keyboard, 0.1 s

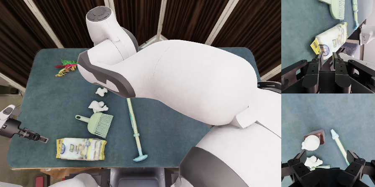R -118 644 367, -2 100 2, 96 2 -27, 85. L -442 749 80, 74 61 -27, 58 -79 -19, 21. Camera 850, 0 93 38, 100 0 0

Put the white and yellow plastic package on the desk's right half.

R> a5 f1 w2 q1 L> a2 f3 s1 k1 q1
